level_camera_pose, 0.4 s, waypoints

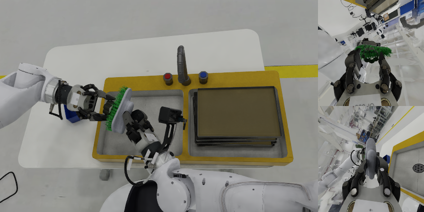R -185 585 258, -54 -4 84, 37 89 28, 23. L -251 595 287, 92 24 -31, 38 -42 82, 48. Camera 867, -16 89 42, 99 17 0
R454646314446496584537589528023 L437649322592524469538458582048

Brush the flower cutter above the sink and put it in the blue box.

R456643319446495584536589529000 L437649322592524469539458582041
